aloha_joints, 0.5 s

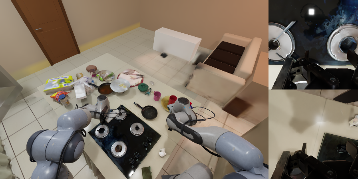R joints 29 -27 -31 -151 -16 127 -49, 391 -344 207, 0 0 -100, -87 50 0, 88. L joints -5 11 -8 -129 4 139 -64, 517 208 110, -2 2 -100, -73 68 3, 85. Camera -42 -4 1139, 68 -4 -73, -6 -100 0
[-0.090, 0.192, -0.142, -2.255, 0.071, 2.421, -1.108, 0.97, 0.503, -0.467, -0.537, -2.639, -0.280, 2.220, -0.862, 1.00]

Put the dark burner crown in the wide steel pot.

[-0.226, -0.128, -0.271, -2.710, -0.052, 2.592, -1.137, 0.97, 0.503, -0.467, -0.537, -2.639, -0.280, 2.220, -0.862, 0.99]
